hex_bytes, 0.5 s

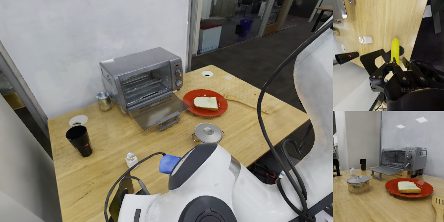R -50 520 166, -27 90 34, 57 44 -69, 30. Camera 615, 0 65 76, 100 0 0

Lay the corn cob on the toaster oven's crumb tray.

8167D69828057F87EE579
